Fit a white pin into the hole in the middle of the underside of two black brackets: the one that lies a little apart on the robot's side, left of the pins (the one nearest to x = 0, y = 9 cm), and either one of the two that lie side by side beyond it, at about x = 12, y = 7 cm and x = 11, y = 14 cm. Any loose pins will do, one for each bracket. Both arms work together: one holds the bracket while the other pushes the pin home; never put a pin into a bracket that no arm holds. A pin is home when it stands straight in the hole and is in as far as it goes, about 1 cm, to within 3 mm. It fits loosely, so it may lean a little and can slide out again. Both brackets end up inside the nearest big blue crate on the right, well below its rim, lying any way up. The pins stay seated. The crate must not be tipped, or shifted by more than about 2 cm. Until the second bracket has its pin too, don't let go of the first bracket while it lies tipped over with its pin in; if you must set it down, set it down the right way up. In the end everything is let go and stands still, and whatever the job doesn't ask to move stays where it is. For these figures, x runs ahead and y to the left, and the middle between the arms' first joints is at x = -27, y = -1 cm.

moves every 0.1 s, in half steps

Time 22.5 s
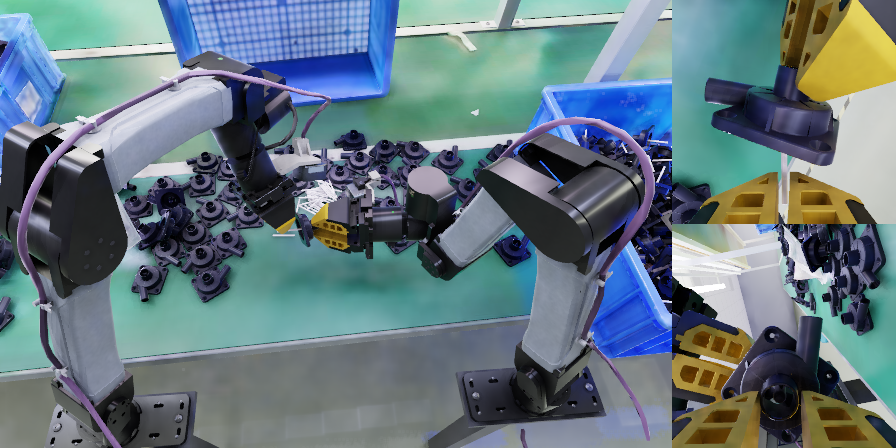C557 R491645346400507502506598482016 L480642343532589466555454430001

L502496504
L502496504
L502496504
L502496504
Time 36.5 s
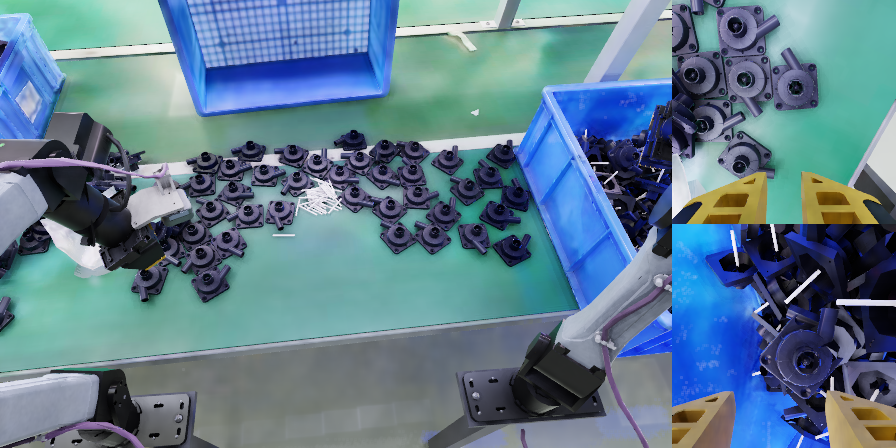C557 R642641389519583553475556421042 L433642333525596515553499415013

R504508504
R504508502
R504508502
R504508502
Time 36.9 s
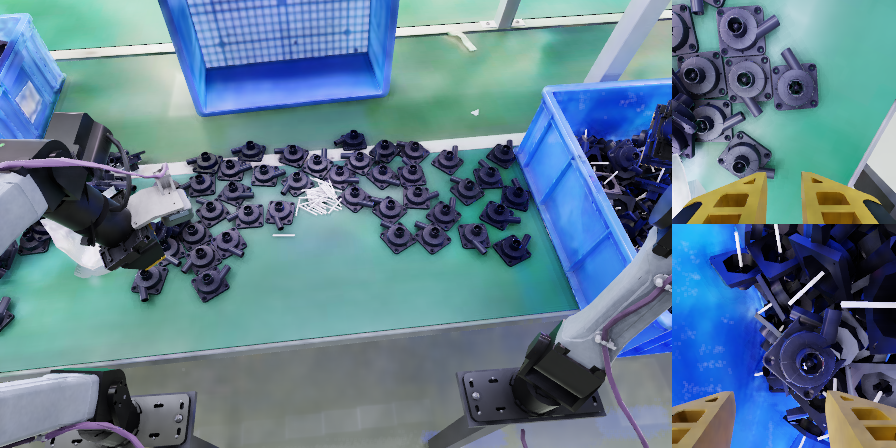C557 R643640389519582554475557422042 L433642333525596515553499415013

R502510500
R500510500
R498510500
R498510500
R476498500496490498500
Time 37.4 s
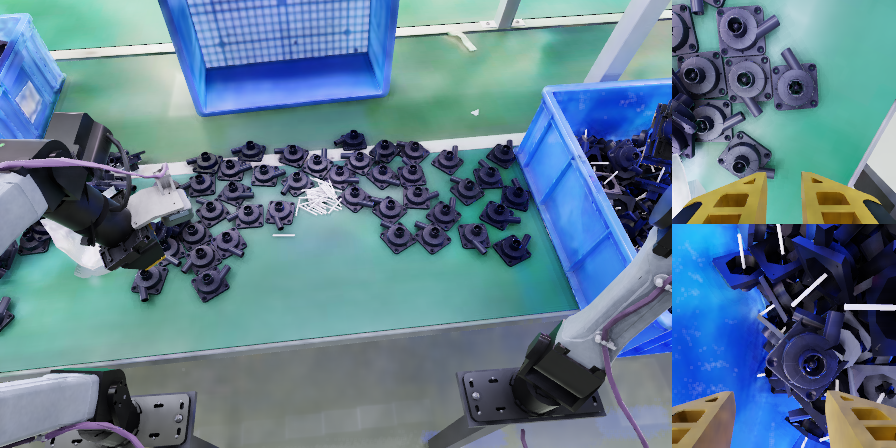C557 R643640389520582554475557422042 L433642333525596515553499415013

R452484503494482494500
R409462506493464486500
R371438506491448479500
R338422500492436475500
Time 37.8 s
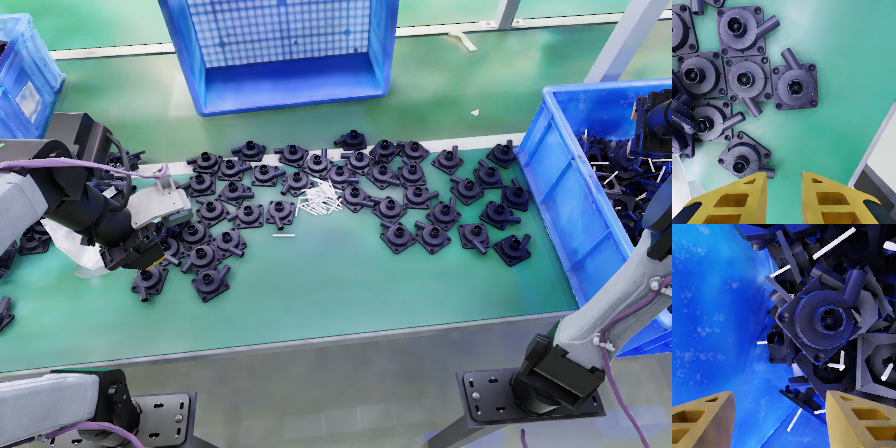C557 R631636393515581556493558419042 L433642333525596515553499415013

R330418491490430471500
R329440481486428471500
R329464475482428471500
R330486471480428471500
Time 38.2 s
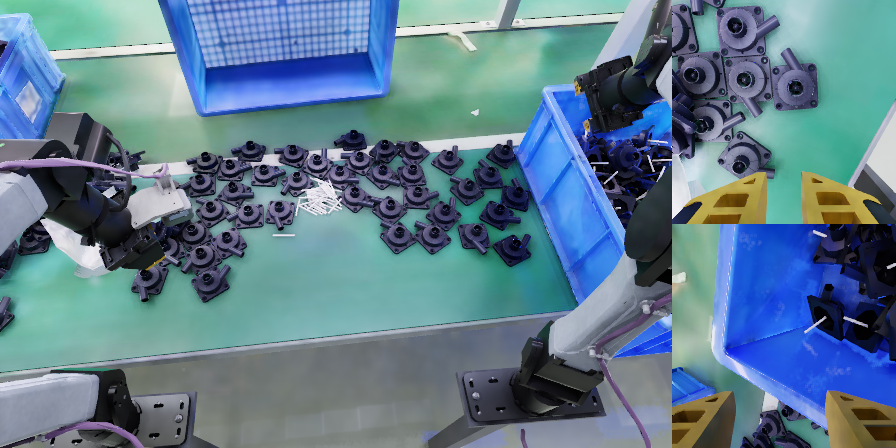C557 R604626395503581559532555423042 L433642333525596515553499415013

R332494469482428469500
R336506465484428469500
R340518462484428469500
R344530458484428469500
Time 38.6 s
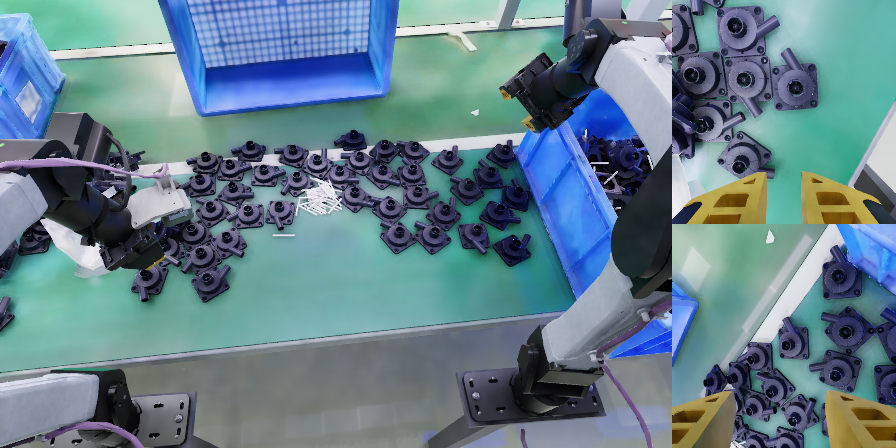C557 R575627394490584553567546441042 L433642333525596515553499415013

R348538458484428469500
R352548458486430467500
R356560461486430467500
R358572463486432467500
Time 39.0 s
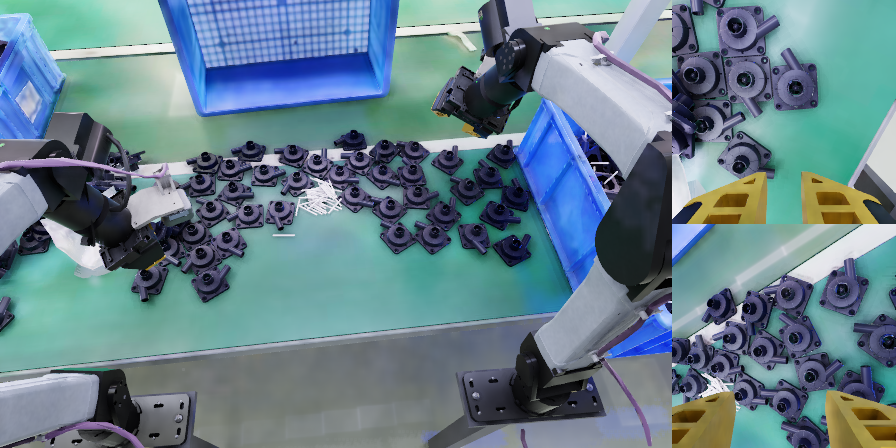C557 R547631390480587545589535472042 L433642333525596515553499415013

R360576465488432467500
R360568465494432468500
R358554471502432470500
R353542479510432473500
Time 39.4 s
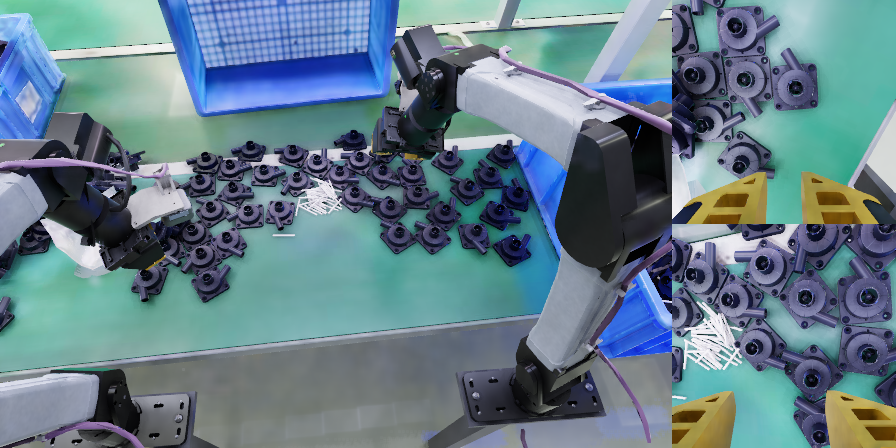C557 R526643384477592532597524502042 L433642333525596515553499415013

R351538482514432477500
R351540482517434479500
R351546478519434479500
R355546477521436481500
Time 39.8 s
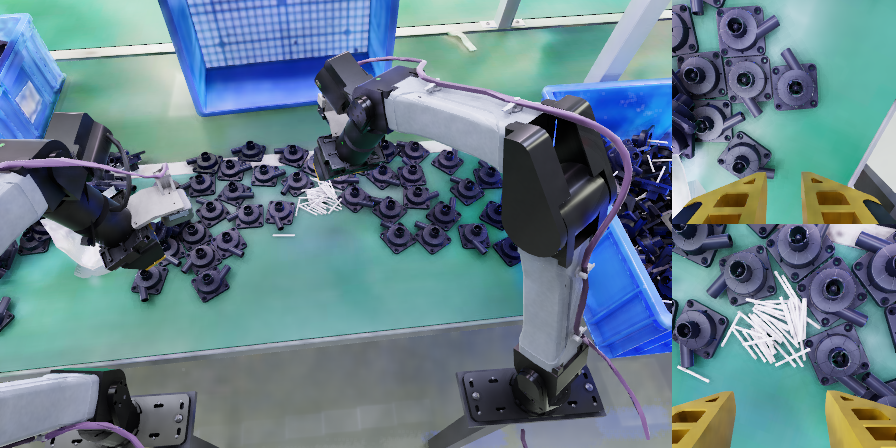C557 R498652379473593527590513542042 L433642333525596515553499415013

R359544477523438483500
R383534482521448485500
R407526488521458489500
R446512497517474491500
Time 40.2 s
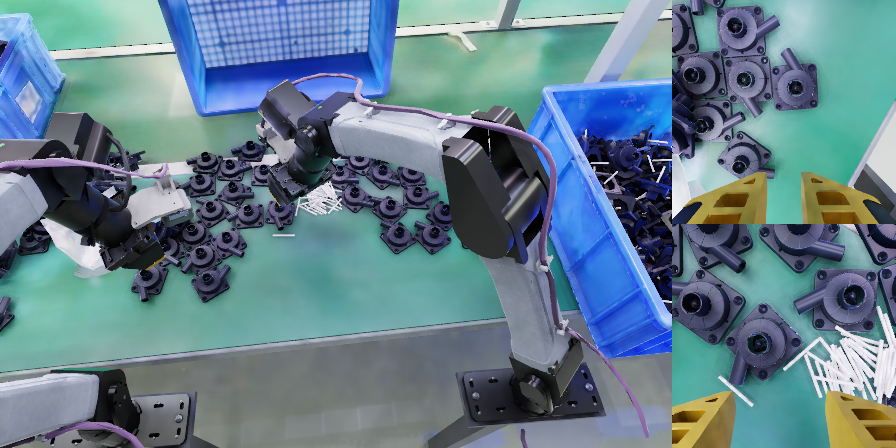C557 R479659374470592526575506566042 L433642333525596515553499415013

R476504502512488493500
R492498505508496495500
R494498506506498494500
R494500504506500496500
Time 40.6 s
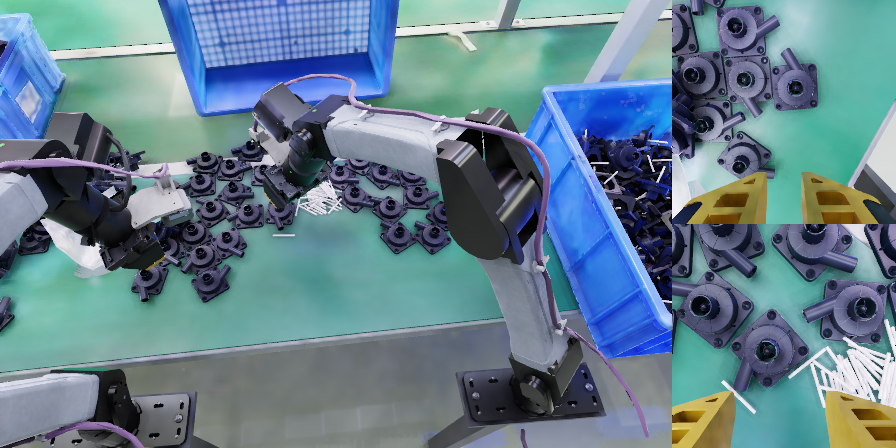C557 R478658375470591527572504569042 L433642333525596515553499415013

R494500504504500496500
R496504500
R496504498
R498504494
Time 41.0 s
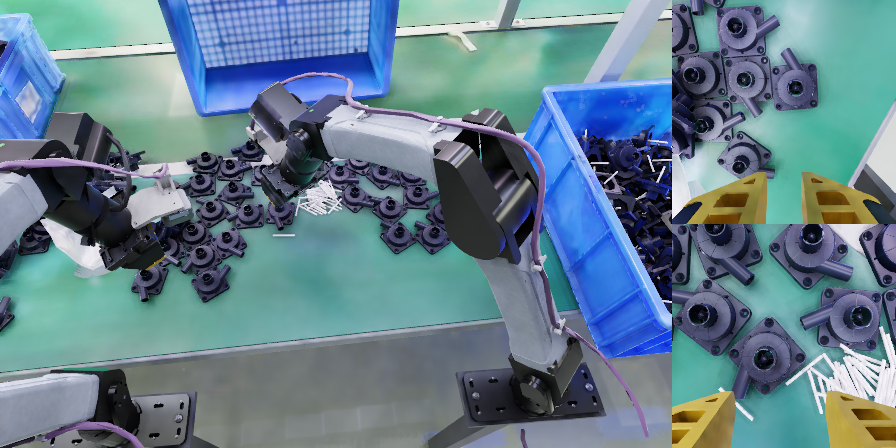C557 R477658375471591529572502569042 L433642333525596515553499415013

R502502496
R502502496
R504502498
R504502498
R504502498
R504502498
R504502498
hold
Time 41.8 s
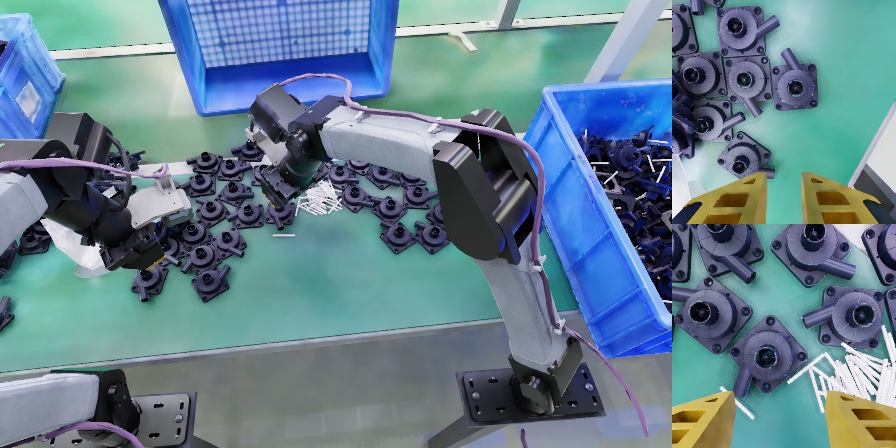C557 R477659375471591529572501569042 L433642333525596515553499415013

hold
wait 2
R494514500
R488528499
R480548501
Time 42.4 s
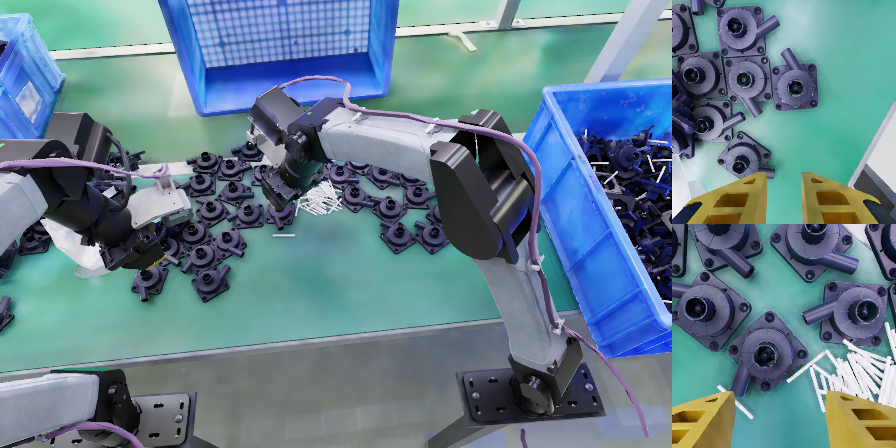C557 R477661375472592528572501569042 L433642333525596515553499415013

R470560500
R468558502
R470552502506500504500
R478538505506502506500
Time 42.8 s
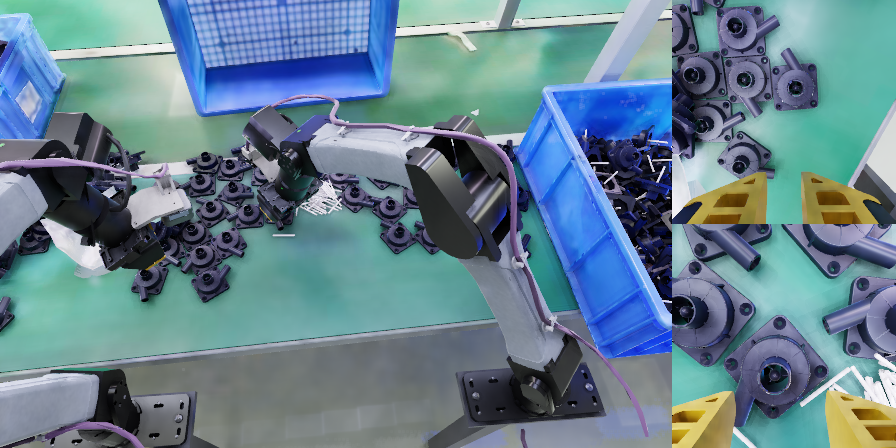C557 R474670375473593527571501570042 L433642333525596515553499415013

R486530505506504504500
R494524502
R496522500
R498520496
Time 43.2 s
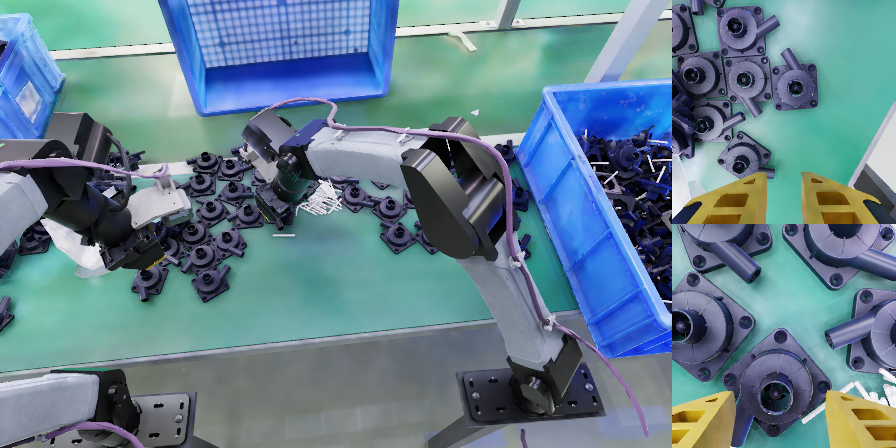C557 R473671376472592528571500570042 L433642333525596515553499415013

R498518494
R498518494
R498518494
R500516494
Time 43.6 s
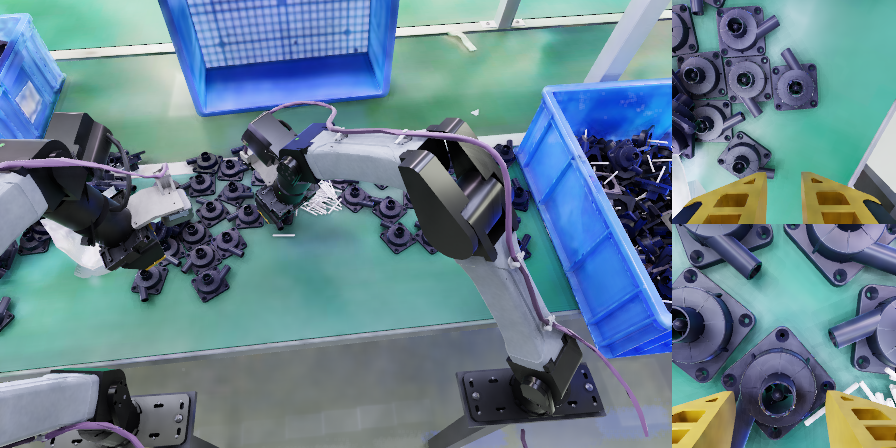C557 R473672375472592529572500570042 L433642333525596515553499415013

R498508498
hold
hold
hold
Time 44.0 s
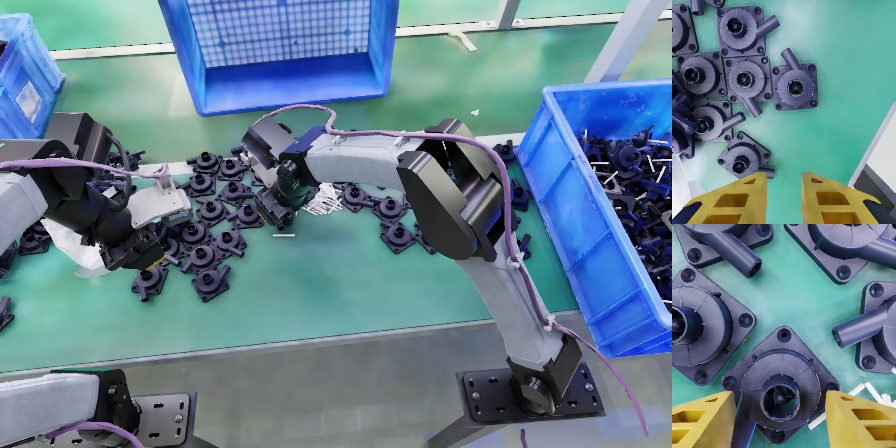C557 R473673375472591529572500569042 L433642333525596515553499415013

hold
hold
R500500500500498500486
R500500502500498500486
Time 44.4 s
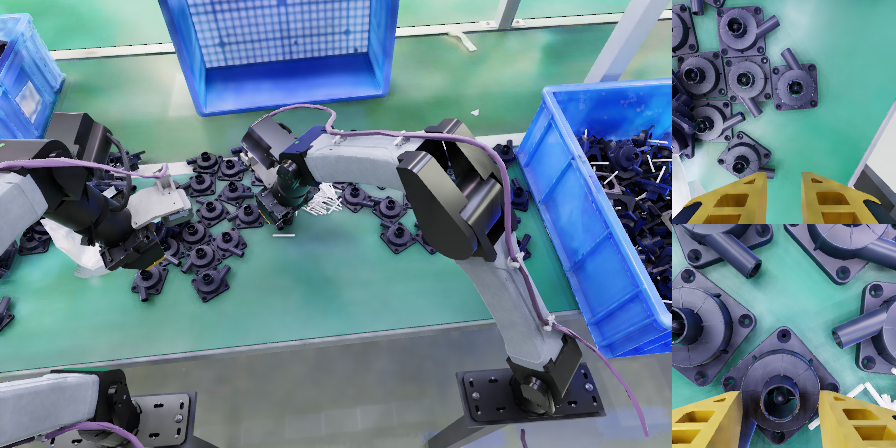C557 R473673375472591529572500569032 L433642333525596515553499415013

R500500502500498500465
R500500502500498500472
R500500502500498500484
R500500502500498500484
R500500502500498500484
R500486502
R500470502
R506446498498502504490
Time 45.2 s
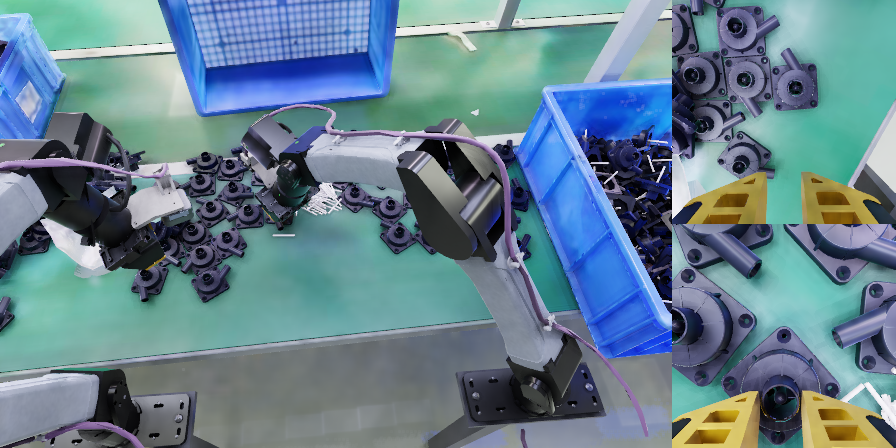C557 R473673375472592529572500569017 L433642333525596515553499415013

R510422495495504508490
R527406484489510521490 L513508511500506498510
R540386472482516535490 L529516524500512494510
R565376462473526552490 L553530546503522492505
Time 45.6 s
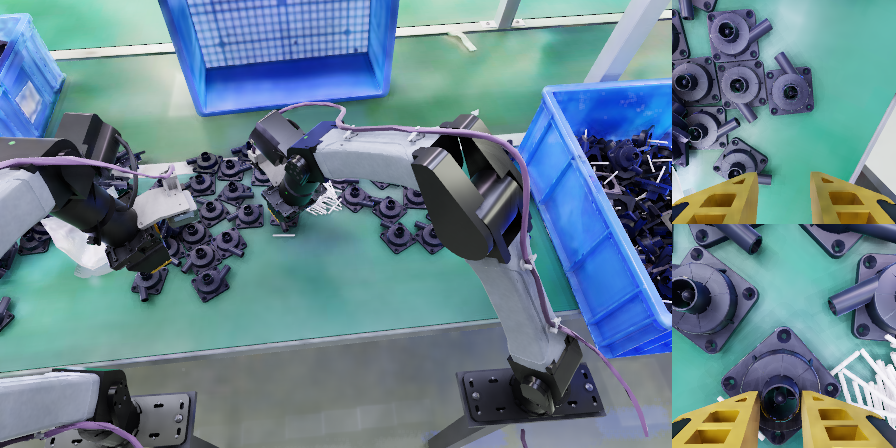C557 R478668371469592524575508566017 L436644334526596511550497413023

R575380463470534566490 L572538567507530488500
R573390461467538574490 L589542586511538485500
R563398458465538580490 L596540598515540481500
R553396457467536584490 L601540607519544479500
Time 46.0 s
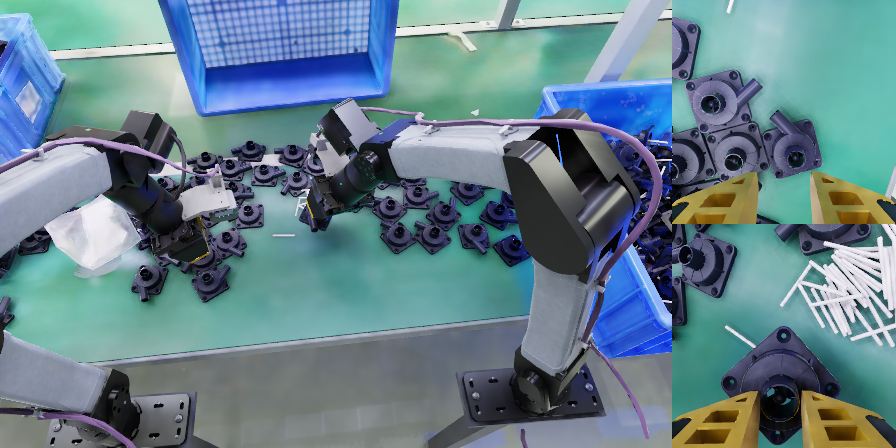C557 R495660364450585516581539544017 L449653343533594503533491406023

R549392457466536586490 L605540607521546477500
R547390461471534584490 L602538601519546479500
R544390463473532582490 L596536594517544479500
R532400468479524571490 L579528577517538481500
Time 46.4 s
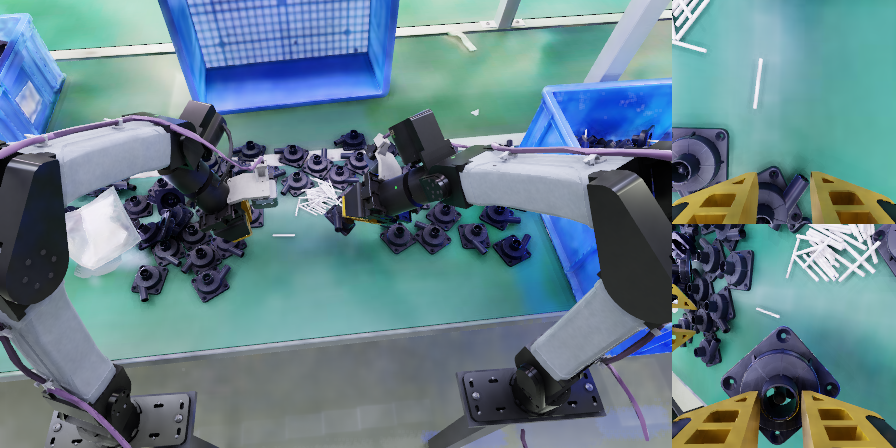C557 R507652357428568517570569517017 L464662357542591499512493401023

R524408473484518561490 L564522560513532483500
R503422484493508546490 L540510535511522489500
R495434492498502532490 L523502521508514493500
R490444495502498524490 L511498509506510494500
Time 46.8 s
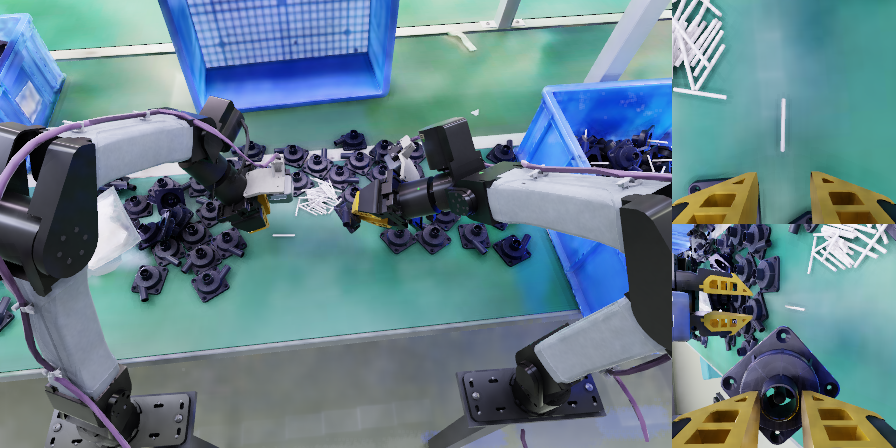C557 R509647355420557518559581507017 L469664362545589498503496400023

R494452496505498518490 L509498509504506496500
R496456496507498516490 L507498508504506496500
R498458496507498514490 L507500508504506496500
R500464498505498510490 L506502506504504496500
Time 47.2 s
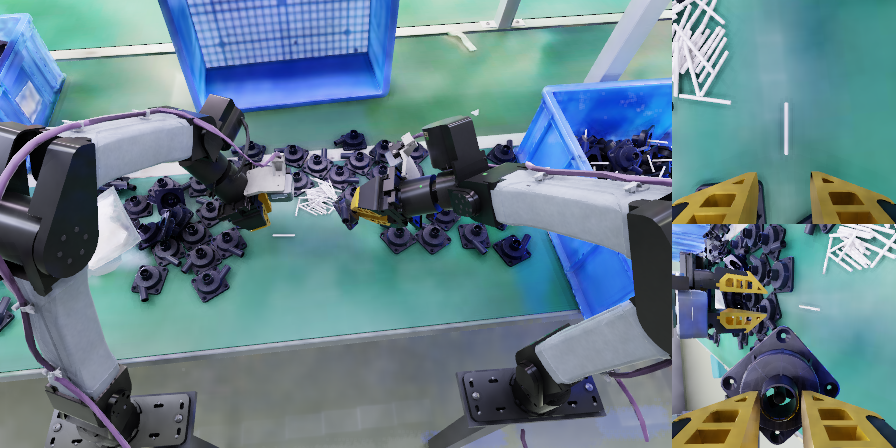C557 R508644355417552519554584508017 L470663363546589498501497400023

R500476500504498506490 L504504504
R500490500 L502502502
hold
hold
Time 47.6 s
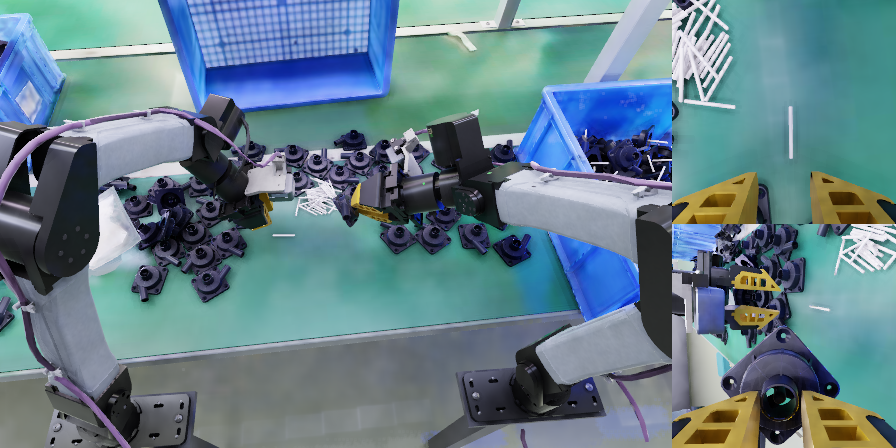C557 R508642354416550518552585509017 L470663364547588499500499400023

hold
L498504498
L498502498
L498502498
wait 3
L502514496
L504526494502500500500
L508544493504500498500
L511556491
L512552495
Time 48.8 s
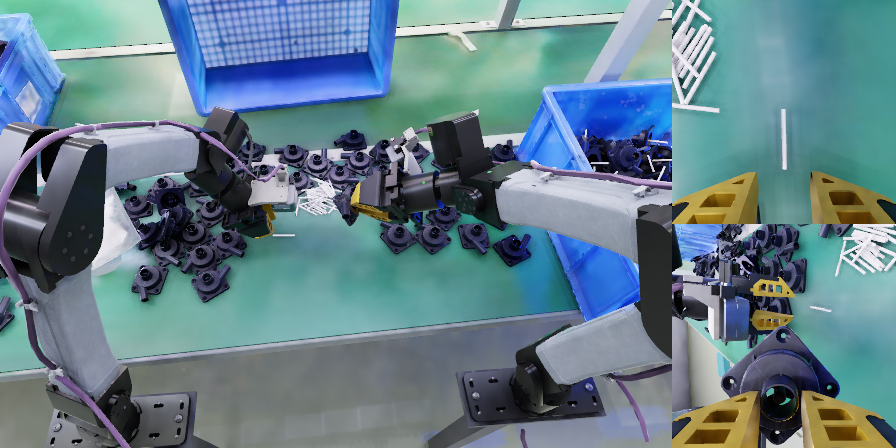C557 R508641355415550518552585509017 L471668362548588499499500400023

L512544503
L508532505
L504526504500496500500
L502522502
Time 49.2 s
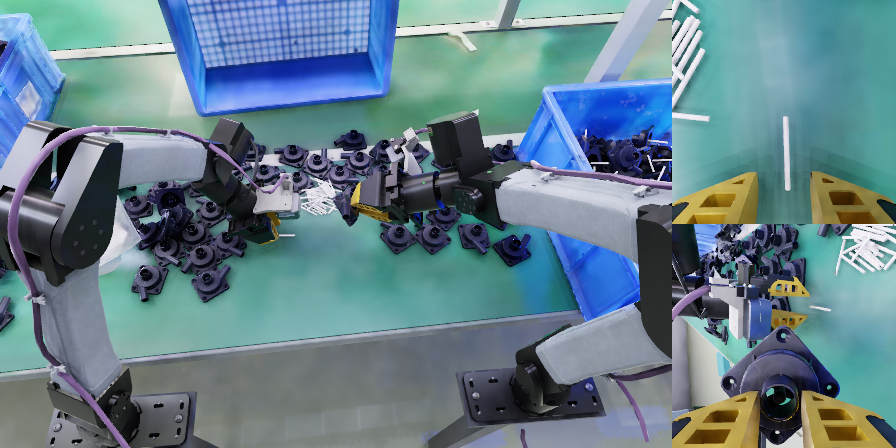C557 R508641355416550518552585509017 L472675363548588500499501400023

L500522498496496502500
L500518496494496502500
L500516496494498504500
L500510496
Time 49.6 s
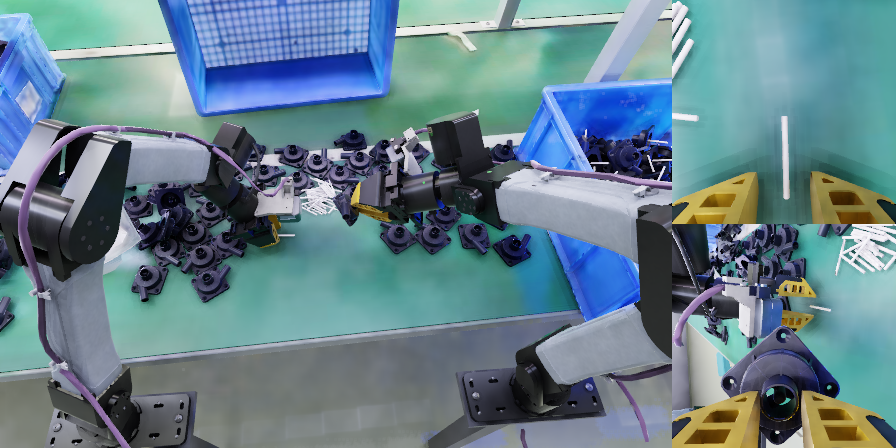C557 R508641355416550518552585509017 L472677363548588499499499400023

hold
hold
hold
L500504498
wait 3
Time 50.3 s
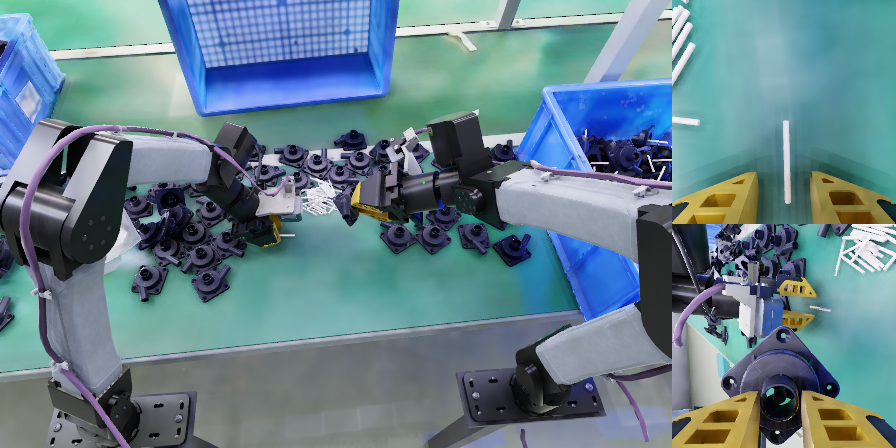C557 R508641355416550518553585509017 L473677363548588499499499400023

L498502500
L496502500
L496502500
L496502500
L496502500
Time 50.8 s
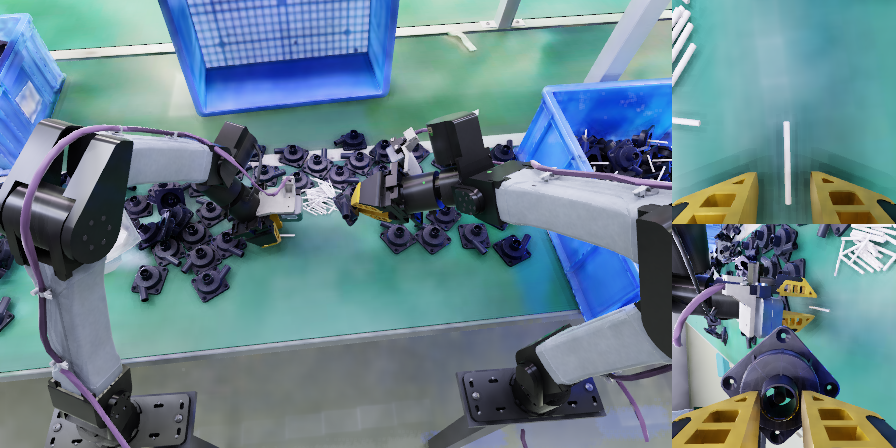C557 R508642355416551518553585509017 L473677363548588499499499400023

L496502500500498502477
L496502500500498502477
L496504498500500502493
L496502498
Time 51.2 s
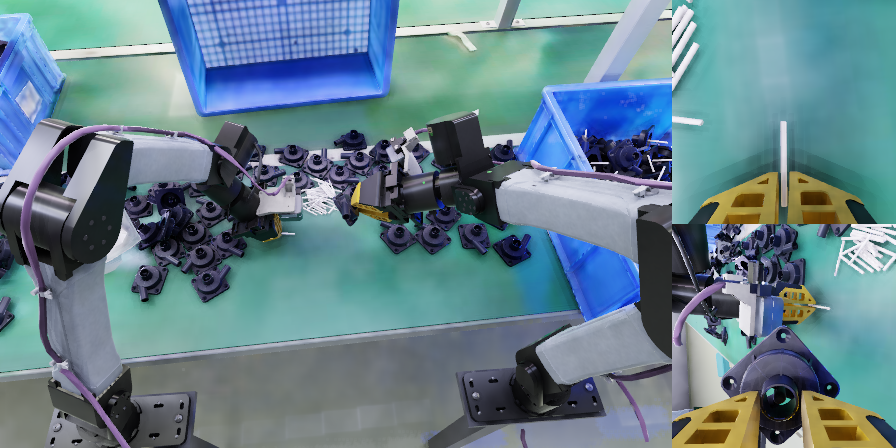C557 R508642355416551518553585509017 L473677363548588499500499400001

L496502498
L496502498
R486502493495498512490 L492486497
R475506486489496521490 L488470497
R452512475475492539490 L483444487494494504500
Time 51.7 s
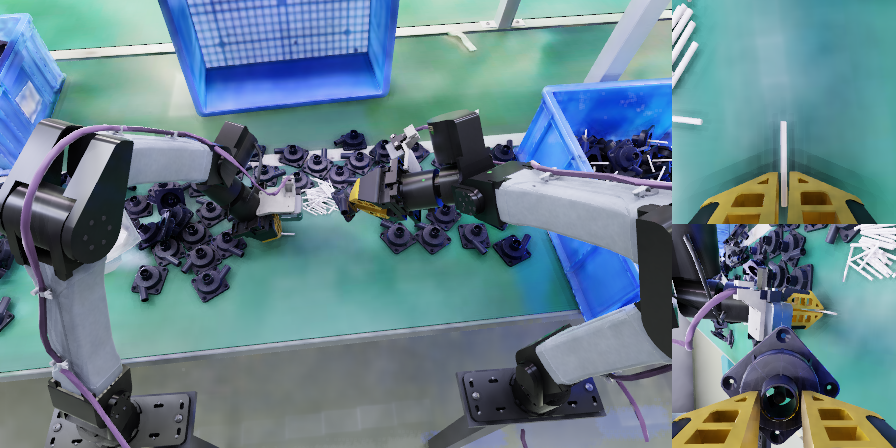C557 R507640356413546520548587509017 L473677363547588498500498400001

R433528458463486552490 L477416479488488507500
R421538447454482559490 L480390461475476510500
R414526440454480565490 L485366451469466512500
R425498447464482562490 L488362435461454518500
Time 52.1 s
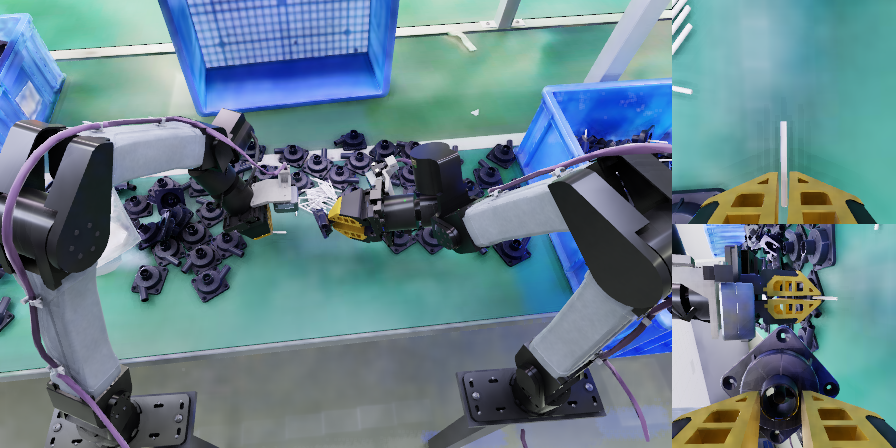C557 R497649351404528509527596489017 L470667358541591491512486402001

R439478456474484558490 L492370413451450521500
R462470464485488543490 L494380399442446524500
R482472467492490530490 L491384395440444524500
R496480470497490518490 L494392409446448523500
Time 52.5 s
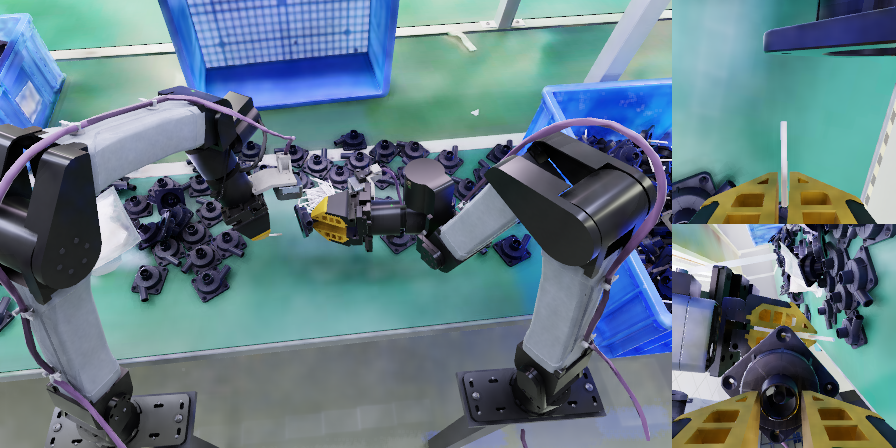C557 R491644350401509505508598484017 L470654347533591476537464414001

R498500470495490508490 L499398422455454519500
R500516468492492501490 L511414447469466512500
R500524470490492499490 L520432463480476507500
R500524474492494499490 L521448477488484501500
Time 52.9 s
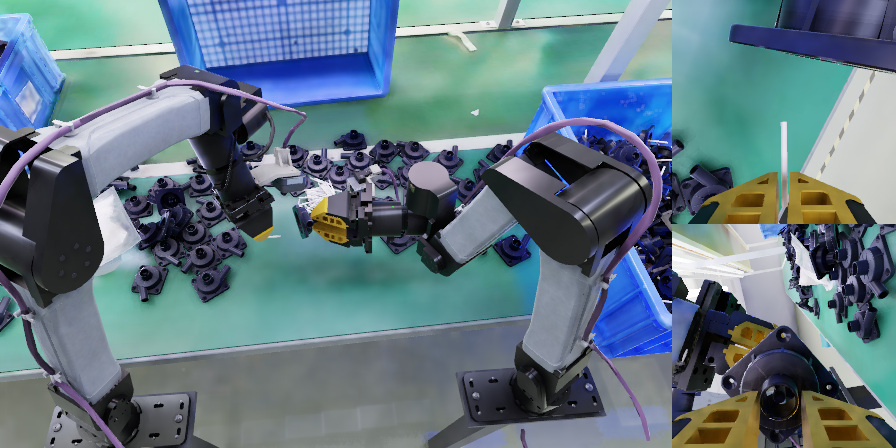C557 R491644348400506503506598483017 L472646342529591469553458426001

R499516484494494498490 L521460485490490497499
R501506492 L515470487492494495500
L511476489492496495500
L509480487492496495500
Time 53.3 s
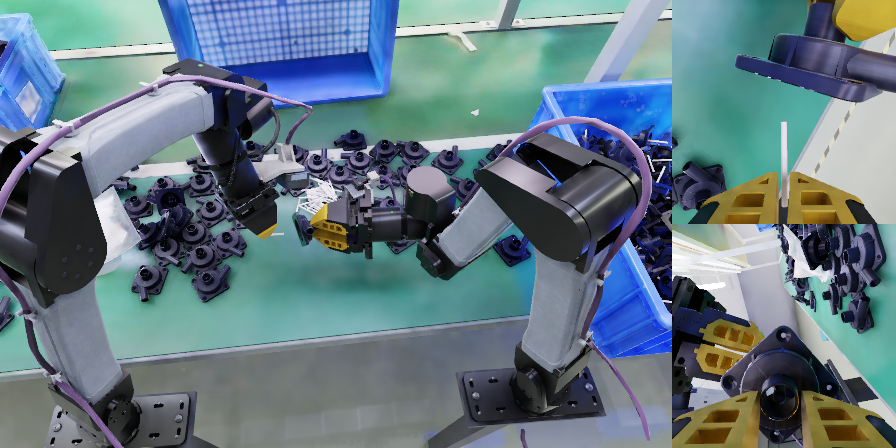C557 R491645346400507501506598481017 L473644342528591469555458428001

L509478489494496494500
L509478489494498494500
L507478488496498494500
L507480490496498494500
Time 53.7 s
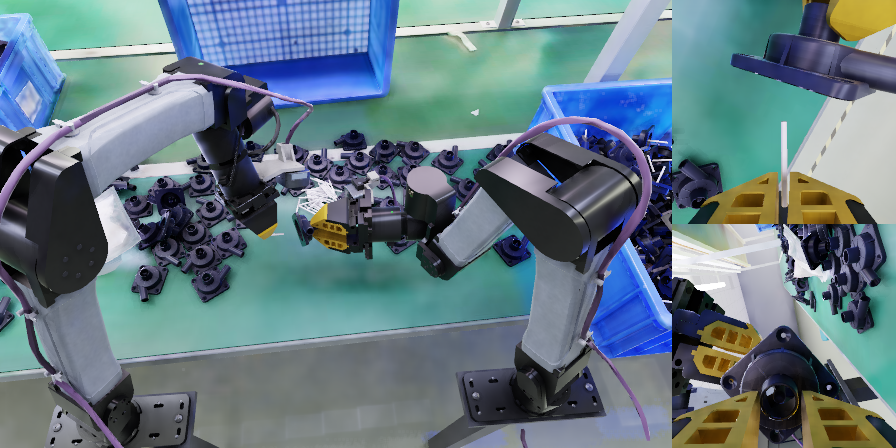C557 R491645346400507501506598481017 L474643341529590467556456429001

L507484492498498494500
L504486494
L504490498
L502490500
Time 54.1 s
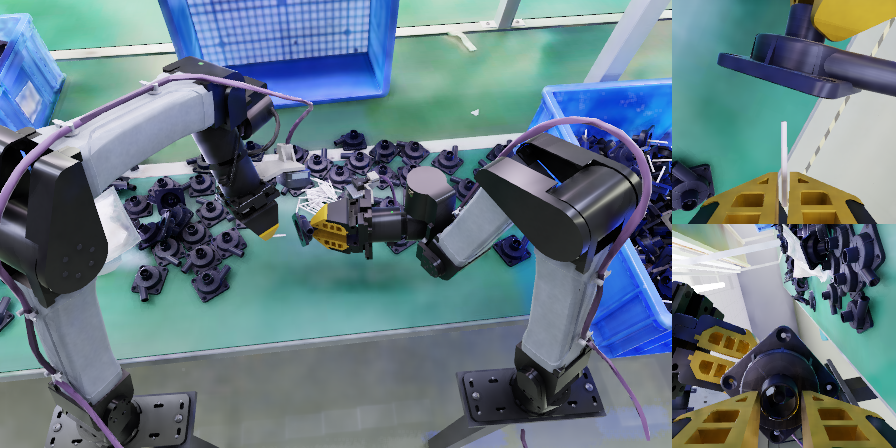C557 R491646346400507501507598481017 L474643340531589466555454431001

L500492500
L498492500
R500496500 L498492500
R500496500 L500494500
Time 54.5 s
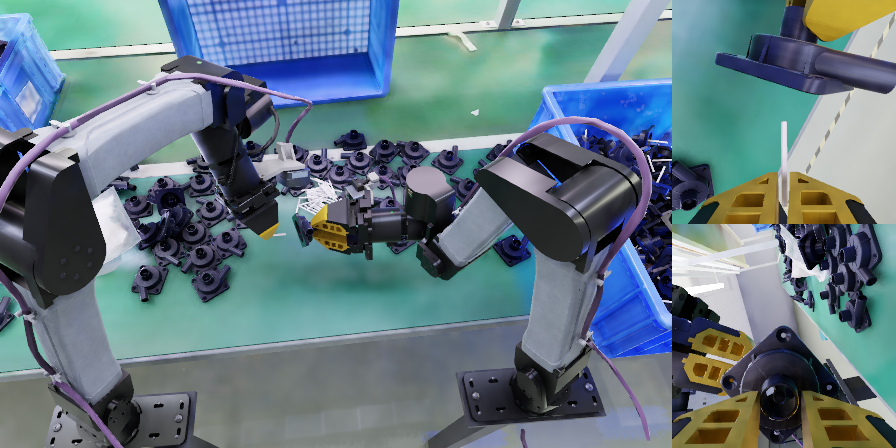C557 R491646346400507501507598480017 L474642340531589466555454430001

R500496500 L500498502
R500494500 L500500502
R500496500 L500502502
R500496500
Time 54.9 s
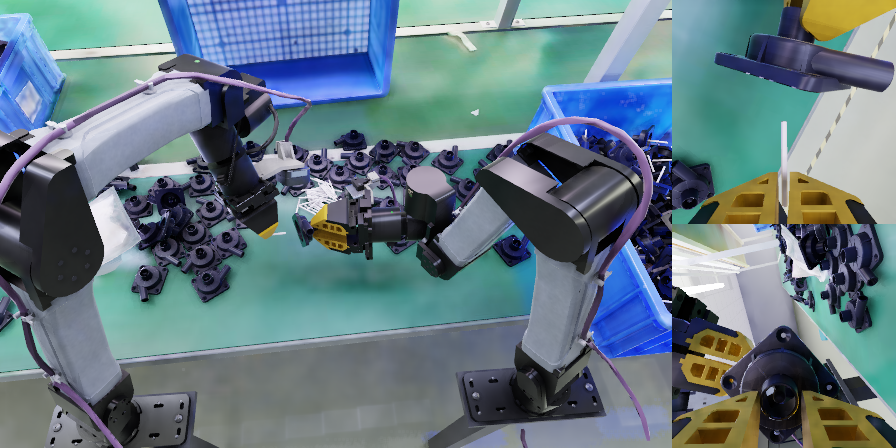C557 R491646346400507501507598481017 L474641340531589467555454430001

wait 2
L506506502500500498500
L512508503502500496500
L518512503502500494500
L518512505502500494500
L520514507502500494500
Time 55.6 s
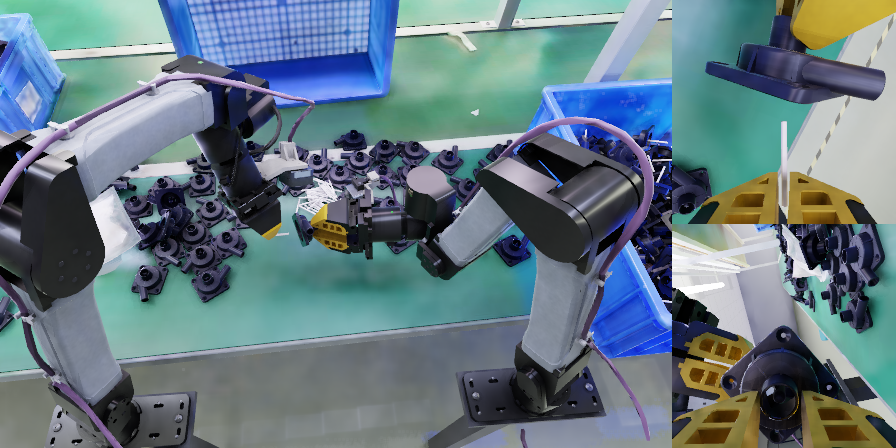C557 R491646346400507501507598481017 L476641340532589467554454429001

L520518507
L518518507
L516520507
L513520509
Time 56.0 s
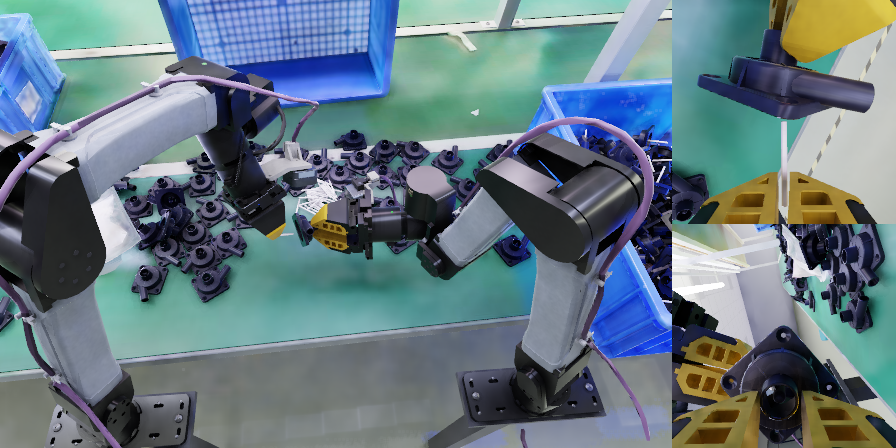C557 R491646346400507501507598481017 L477641340533589468554454429001

L511520509
L509520509
L507520508
L507520508
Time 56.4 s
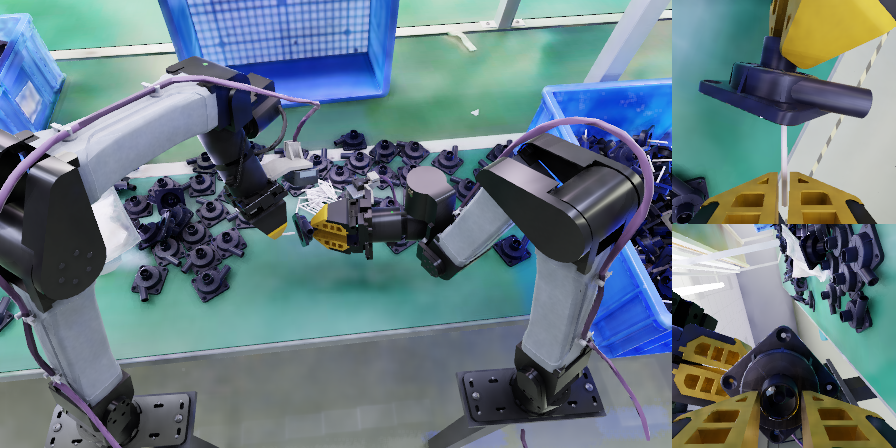C557 R491646346400507501507598481017 L478641340534589469553455429001

L506520506
L504518502
L502516500
L500512500
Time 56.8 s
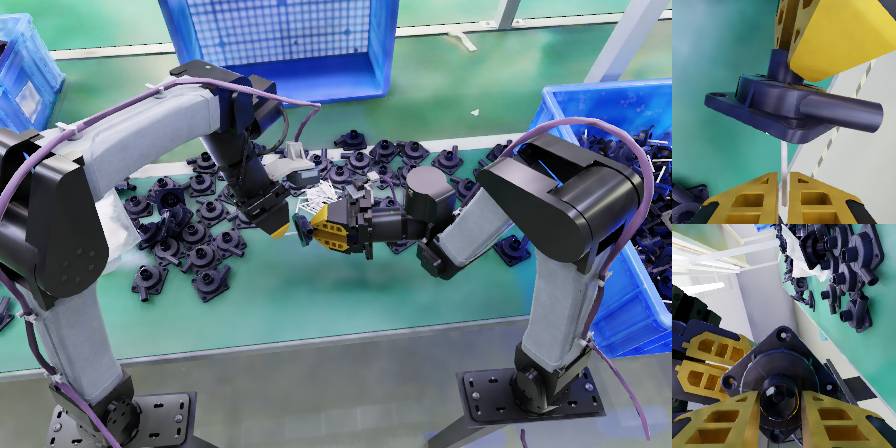C557 R491646346400507501507598481017 L479643341534589469553454429001

L500508498
hold
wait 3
L502500504
L503500508502504498499
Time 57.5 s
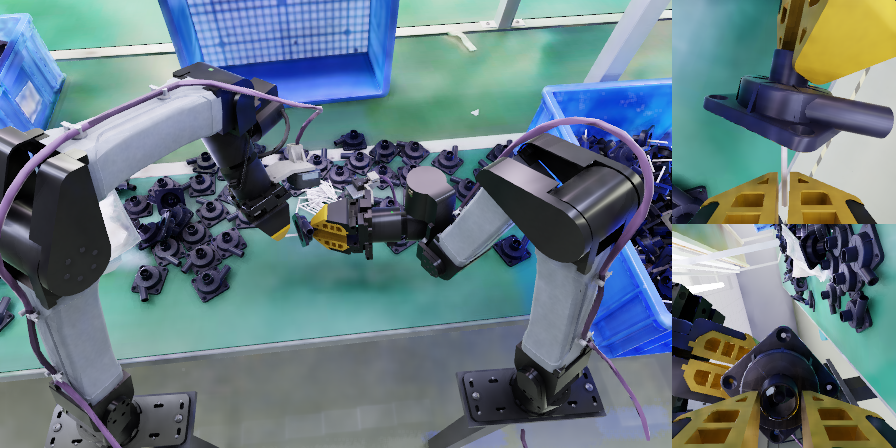C557 R491646346400507501507598481017 L479644341534588468553454429001

L505500510
L507496514
L507490514508512495499
L507486514513520491500
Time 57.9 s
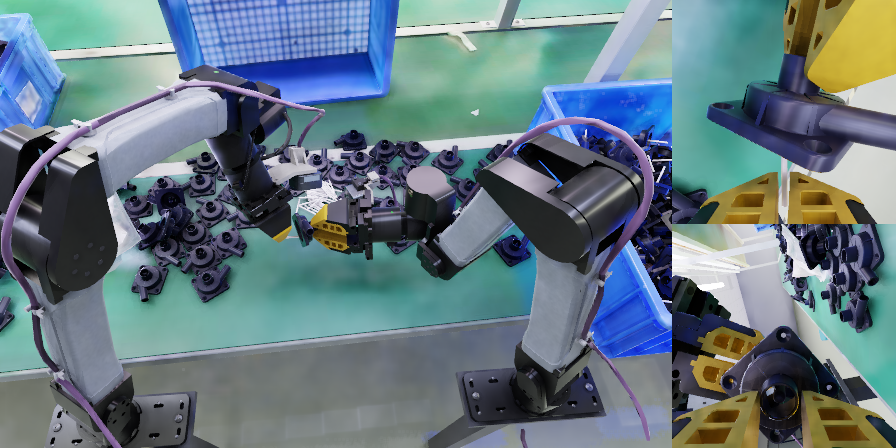C557 R491646346400507501507598481017 L479646341533588466553453429001

L507484512504502496499
L505484510496480506499
L505484510502498498499
L503484508513522491500
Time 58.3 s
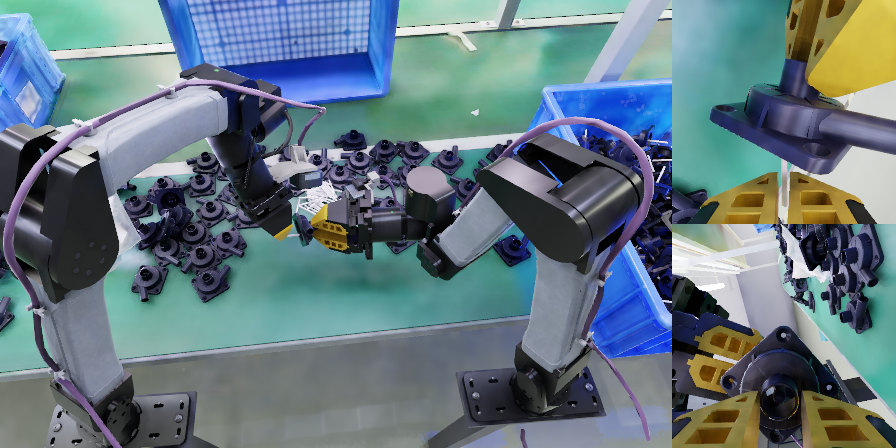C557 R491646346400507501507598481017 L479645342533588467553453430001

L503482508504504496499
L503482508496478506500
L503480508502498498500
L503480508515528487499
